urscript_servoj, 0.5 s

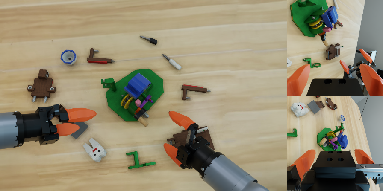R joints 73 93 -29 -29 -29 -39, 231 -67 157, 67 54 -51, 66 -14 73, 90. L joints -22 86 -53 19 -41 -48, 259 127 213, 17 -79 -59, 11 -58 81, 85. Camera 138 1 756, 30 -2 -95, -8 -100 0
servoj([1.2714, 1.6193, -0.5021, -0.5017, -0.5125, -0.6890]) # right
rq_move(3) # right
servoj([-0.3787, 1.5013, -0.9217, 0.3263, -0.7215, -0.8459]) # left
rq_move(16) # left

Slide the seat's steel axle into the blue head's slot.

servoj([1.1605, 1.4714, -0.5043, -0.3590, -0.3468, -0.7703]) # right
rq_move(2) # right
servoj([-0.4064, 1.4972, -0.8924, 0.2572, -0.7340, -0.9709]) # left
rq_move(13) # left
